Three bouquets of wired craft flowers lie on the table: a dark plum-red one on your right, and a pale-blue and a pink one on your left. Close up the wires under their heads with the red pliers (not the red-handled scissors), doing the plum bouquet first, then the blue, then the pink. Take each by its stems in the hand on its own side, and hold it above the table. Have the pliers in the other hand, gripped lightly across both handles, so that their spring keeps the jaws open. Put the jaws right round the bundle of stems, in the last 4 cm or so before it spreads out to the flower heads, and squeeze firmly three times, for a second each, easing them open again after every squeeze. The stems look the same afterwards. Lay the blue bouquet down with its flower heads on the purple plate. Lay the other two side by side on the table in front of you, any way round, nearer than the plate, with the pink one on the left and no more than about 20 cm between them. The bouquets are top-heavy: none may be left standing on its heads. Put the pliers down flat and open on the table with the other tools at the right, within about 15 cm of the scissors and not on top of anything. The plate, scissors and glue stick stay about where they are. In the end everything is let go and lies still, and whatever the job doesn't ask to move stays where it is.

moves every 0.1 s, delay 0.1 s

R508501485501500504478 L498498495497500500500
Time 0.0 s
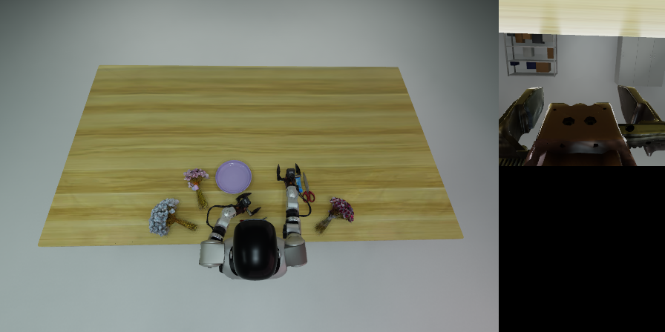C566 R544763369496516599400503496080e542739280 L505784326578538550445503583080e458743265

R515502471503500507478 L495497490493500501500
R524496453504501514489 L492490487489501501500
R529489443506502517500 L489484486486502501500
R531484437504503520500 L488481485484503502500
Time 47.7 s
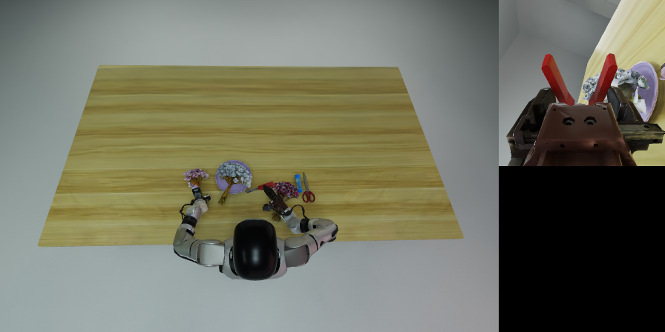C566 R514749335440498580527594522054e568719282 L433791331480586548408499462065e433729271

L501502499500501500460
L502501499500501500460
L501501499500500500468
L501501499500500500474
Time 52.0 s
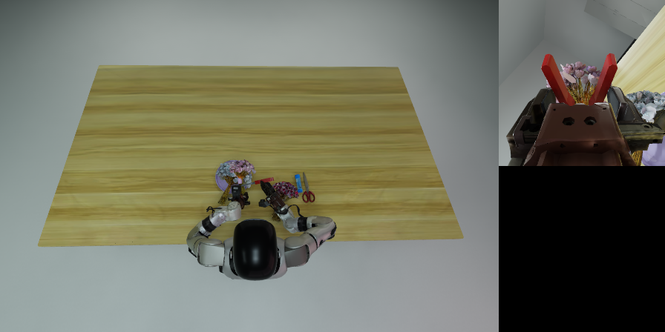C566 R510735336443482580527588539054e567719284 L490754327520572567404527499027e444735276

R493505501
R491504500
R493504500
R496503501
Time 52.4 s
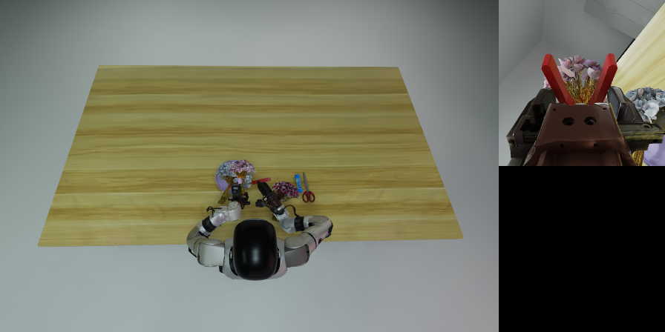C566 R507736336443482581527588538054e565721286 L490754327520572567404527499027e444735276

R496503501
R495503500
R495503499
R497503500
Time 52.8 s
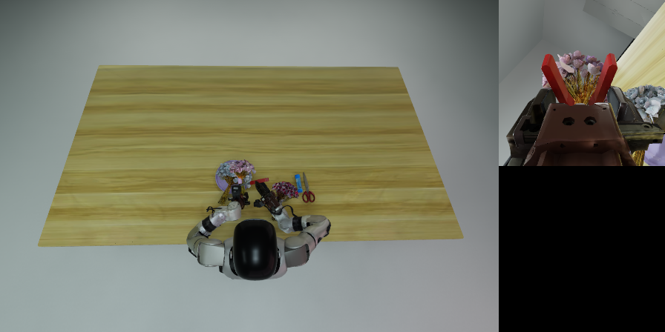C566 R505737336444482581527588538054e563722286 L490754327520572567404527499027e444735276

R499502501
R500501501500501499460
R500501500500501499460
R500501500500500499471
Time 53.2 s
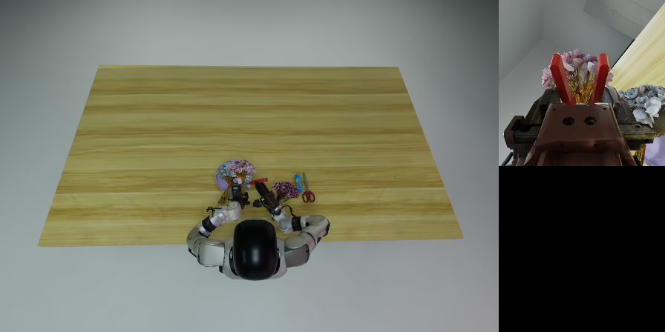C566 R505737337444482581528588539044e563723287 L490754327520572567404528499027e444735276

R500502500500500500471
R500502500500500500471
hold
hold
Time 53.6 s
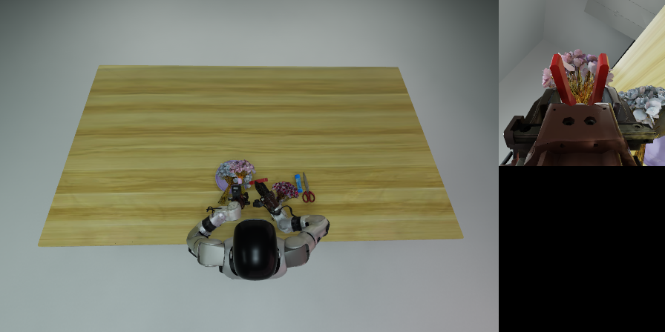C566 R505737337444482581528587539044e562723287 L490754327520572567404528499027e444735276

hold
hold
hold
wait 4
R500501500499500500514
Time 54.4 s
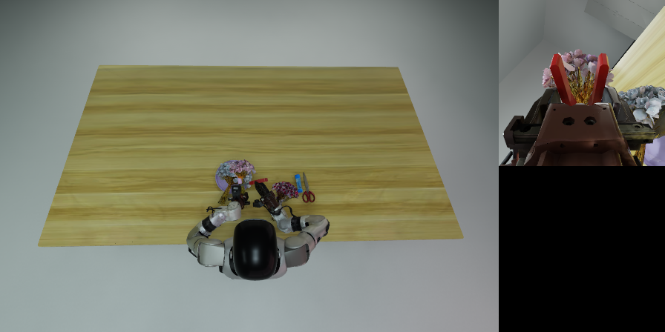C566 R505737336444481581528588540044e562723287 L490754327520572567404527499027e444735276

R500500500499500500509
R500500500500500500505
R500497499
R500497500
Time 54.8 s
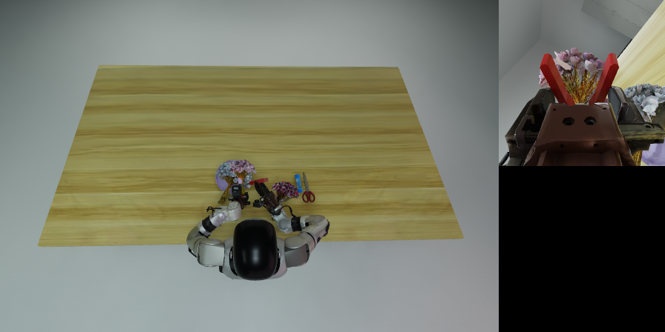C566 R505738337444483581528588538055e562723287 L490754327520572567404528499027e444735276

R500497500
R500498500501500500506
R500498500
R500498500501500500490
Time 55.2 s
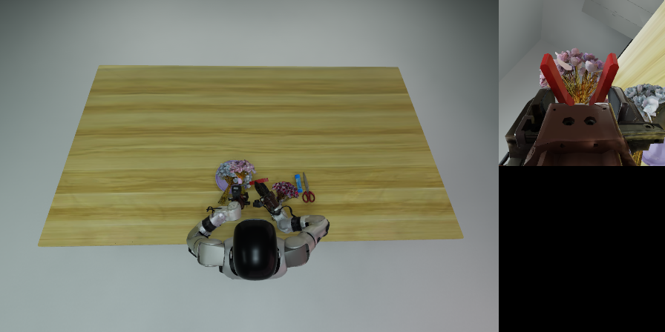C566 R505738337444483581528588538055e562723287 L490754327520572567404527499027e444735276

hold
R499499500500500500462
R500500500500500500465
R500502500499500500471
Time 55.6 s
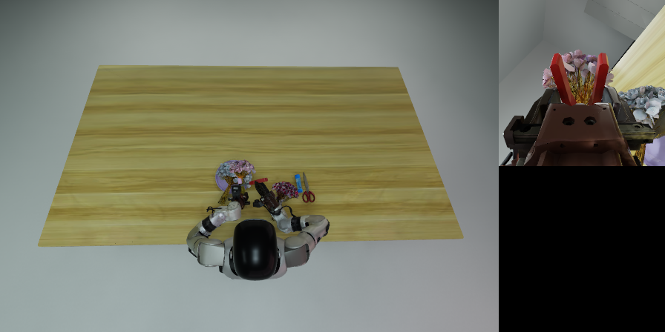C566 R505737337444482581528588539044e562723287 L490754327520572567404527499027e444735276

R500501500499500500471
R500502500499500500471
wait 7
R500501500500500499514
R500500500500500500509
